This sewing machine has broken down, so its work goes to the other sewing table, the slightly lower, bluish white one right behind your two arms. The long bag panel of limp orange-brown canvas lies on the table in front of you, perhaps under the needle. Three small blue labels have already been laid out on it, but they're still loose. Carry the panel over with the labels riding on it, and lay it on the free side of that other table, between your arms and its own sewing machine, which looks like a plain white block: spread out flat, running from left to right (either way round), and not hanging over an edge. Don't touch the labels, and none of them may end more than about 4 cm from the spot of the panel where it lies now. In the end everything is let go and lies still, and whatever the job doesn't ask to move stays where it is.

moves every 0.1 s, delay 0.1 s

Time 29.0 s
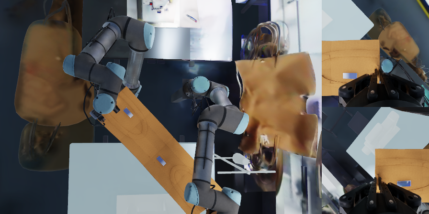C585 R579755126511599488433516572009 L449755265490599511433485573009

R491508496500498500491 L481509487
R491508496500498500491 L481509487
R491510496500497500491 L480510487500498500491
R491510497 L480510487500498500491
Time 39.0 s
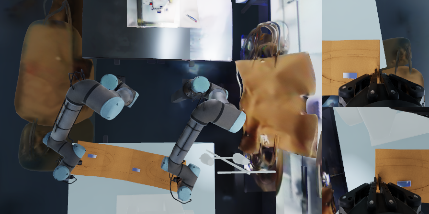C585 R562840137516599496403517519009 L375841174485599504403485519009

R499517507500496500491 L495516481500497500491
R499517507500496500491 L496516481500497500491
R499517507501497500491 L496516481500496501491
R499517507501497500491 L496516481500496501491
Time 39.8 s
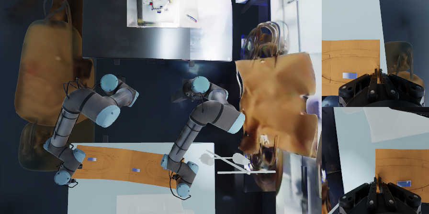C585 R562848140516599497402517513009 L373849165485599503402485513009

R498517508500496500491 L497516481500496500491
R498517508500496500491 L497516481500496500491
R498517508500496500491 L497516481500496500491
R499513506 L497512486
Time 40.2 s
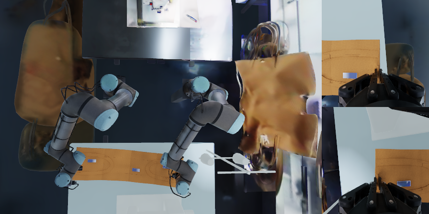C585 R561852142516599498402516509009 L372853160485599502402485509009

R499513506 L498511486
R499512506500498500491 L498510487500497500491
R499512506500498500491 L499510487
R499512506501497500491 L499510487
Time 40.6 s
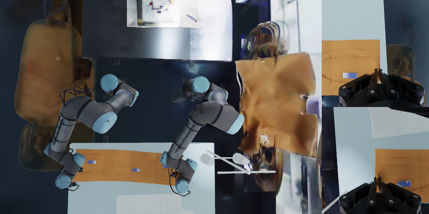C585 R561855143516599498402516507009 L371856156485599502401485507009

R499511506 L499510488500497500491
R499510506 L499509489
R498509505500498500491 L499509490
R498509505 L499508491
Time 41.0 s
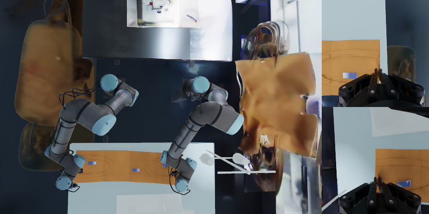C585 R561857144516599499401516505009 L371858154485599502401485505009

R499508504 L499507492500498500491
R499508504500498500491 L499506493
R499507504 L499505493
R499506503 L499505494
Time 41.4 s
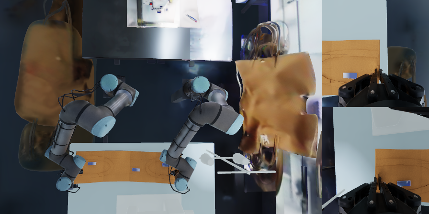C585 R561859145516599498401516504009 L371860152485599502401485504009

R499506503 L499504494
R499505503 L499504495500499501491
R499505503 L499504495
R500505503500499500491 L499503496
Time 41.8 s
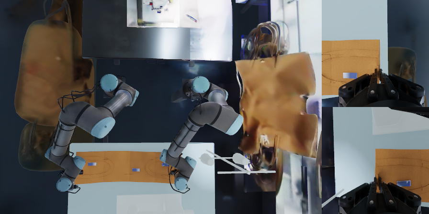C585 R561860145516599499401516503009 L371861151485599502401485503009

R500504503 L499503496
R500504502 L500503496500499500491
R499504502 L500503497
R499504502 L500503497
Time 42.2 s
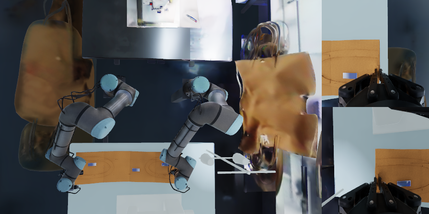C585 R561861146516599499401516502009 L371861150485599501401484502009

R499504502501499500491 L500503497
R499504502 L499503496
R499504502 L499503496500499500491
R499504502 L499503496
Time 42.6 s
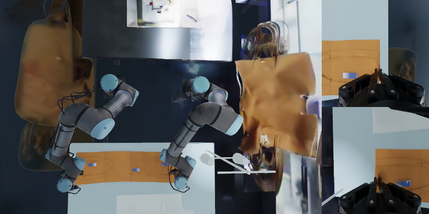C585 R561861146517599499401517501009 L371862149485599501401485502009

R499503502 L500502497
R499502502 L500502498
R499502501
R499502501
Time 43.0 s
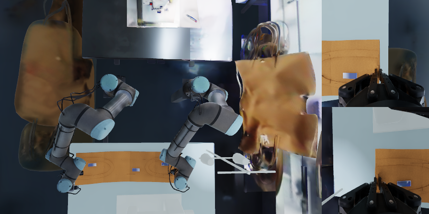C585 R561862146517599499401517501009 L370863148485599501401485501009

R499502501
R499502501
hold
hold
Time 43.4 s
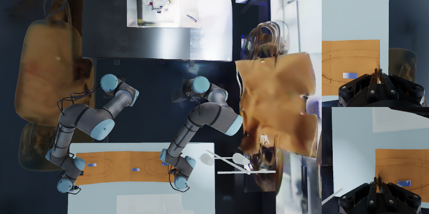C585 R561862147516599500401516501009 L370863148485599501401485501009

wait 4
R501505500 L499505500
R502511500 L499511500
R503517500 L498517500
R503521500 L498522500
R504523500 L498525501
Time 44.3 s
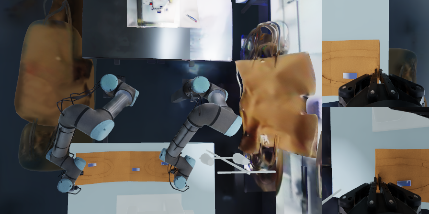C585 R561865147516599500401516501009 L370865148485599501401484501009

R504523500 L497525501
R503519500 L498521501
R503518500 L498520501
R503517500 L498519502
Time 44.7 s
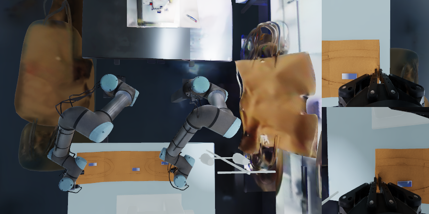C585 R561870147516599500401516501009 L369870147484599501401484501009

R503517500 L498519502
R503516500 L498518502
R503516500 L498517502
R503514499 L499516502
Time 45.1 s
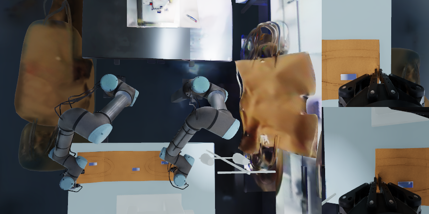C585 R562874147516599500401516501009 L369874148484599501401484501009

R503513499 L499515501
R503512499 L499513501
R503510500 L499512501
R502509500 L499511502
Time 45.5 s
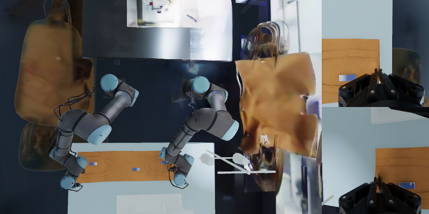C585 R562877147516599500401516501009 L368878147484599501401484501009

R502508500 L500510502
R502508500 L500509502
R502507500 L500509502
R502507500 L500508502
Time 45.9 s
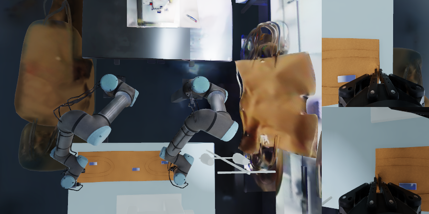C585 R562879147516599500401516501009 L368879148484599501401484501009

R502506500 L500508501
R502505500 L500507501
R501505499 L500506501
R501504499 L500506501
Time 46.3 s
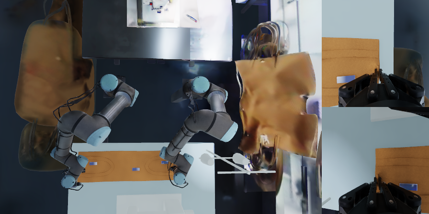C585 R563881147516599500401516501009 L368881148484599501401484501009

R501504499 L500506501
R501504499 L500506501
R501504499 L500506502
R501504500 L500505502
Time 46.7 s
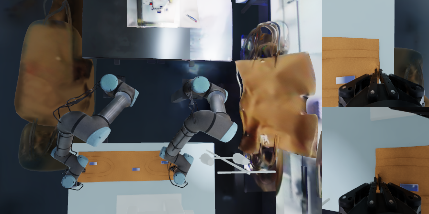C585 R563882147516599500401516501009 L368882147484599501401484501009

R502504500 L500505502
R502504500 L500506502
R502504500 L500506502
R502504500 L501505502
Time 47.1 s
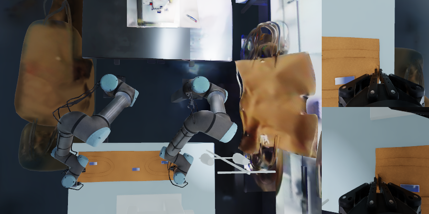C585 R563883147516599500401516501009 L368883148484599501401484501009

R501503500 L501504501
R501502500 L501503501
L501503501
L501502501
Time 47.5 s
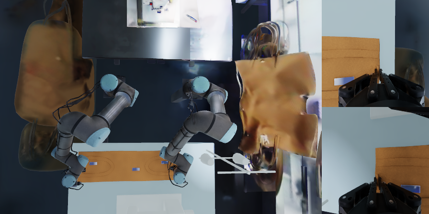C585 R563883147516599500401516501009 L368884148484599501401484501009

L501502501
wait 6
R500499500500499500517 L500498500500500500517
R500498500500499500517 L500497500500500500517
R500495500500499500519 L500495500500500500519
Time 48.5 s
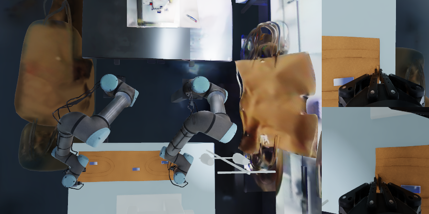C585 R563883147517599500401517501009 L368884148485599501401485501009

R500493500500499500519 L500492500500500500519
R499487499499500500515 L499487500500500500520
R499482498499500501506 L499482499500500500506
R499474498499500501517 L499474499499500501518
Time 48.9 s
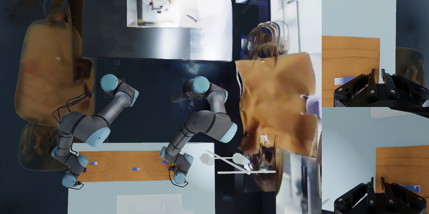C585 R563883147517599500401517501028 L368883148485599502401485501027

R499468499499500501517 L498468498499500501517
R499458499500500500528 L498457498499500501530
R500449499500500500528 L498448498499500501528
R500440499500500500533 L498439498500500501537
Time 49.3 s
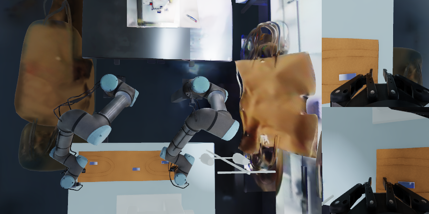C585 R563875147516599500401516500045 L369875148485599501401485501045

R500434499500500500530 L498432499500500500530
R500432499499500500531 L498430499500500500536
R500432499499500500527 L499430499499500500528
R500436499499500500515 L499435499499500501520
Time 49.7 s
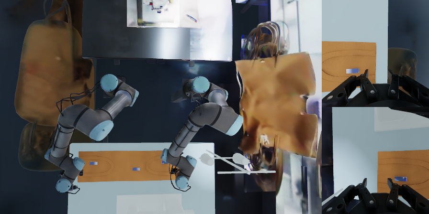C585 R563862147516599500401516500073 L368862148485599502401485501071

R500441499499500500513 L499441499499500501512
R500451499 L498450499499500501507
R500459499 L498458499
R500469500 L499468499
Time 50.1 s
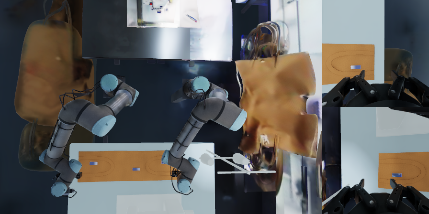C585 R563848147516599499401516500087 L368849148485599501401485501087

R499476500 L499475499
R499484500 L499483499
R499489499 L499488499
R499493499 L499492499
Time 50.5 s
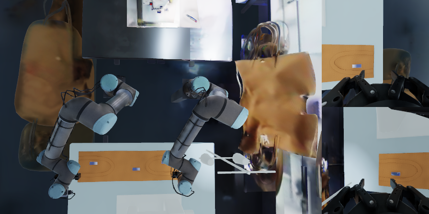C585 R563842147516599499401516500087 L368843148485599501401485501087

R500495499 L498494499
R500496499 L498496499
R500497499 L499497499
R500497499
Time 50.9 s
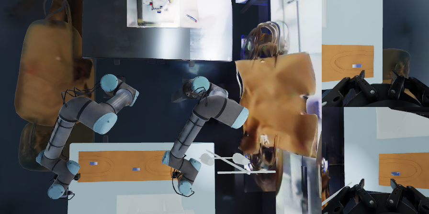C585 R563842147516599499401516500087 L368842148485599501401485501087

hold
hold
hold
hold
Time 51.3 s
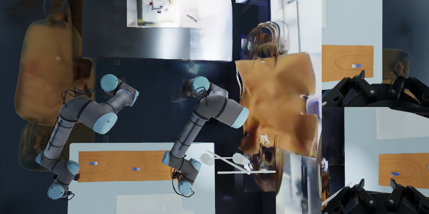C585 R563841147516599499401516500087 L368841148484599501401484501087

hold
hold
hold
hold
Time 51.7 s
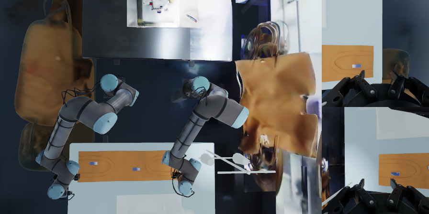C585 R563841147516599499401516500087 L368841148484599501401484501087

hold
hold
hold
hold
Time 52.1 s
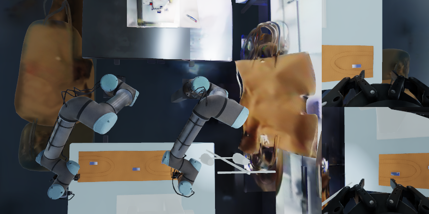C585 R563841147516599499401516500087 L368841148484599501401484501087

hold
hold
hold
hold
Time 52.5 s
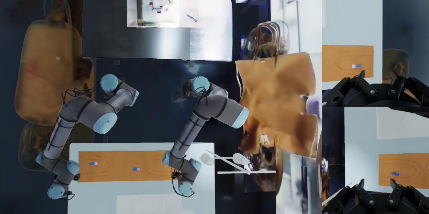C585 R563841147516599499401516500087 L368841148484599501401484501087

done
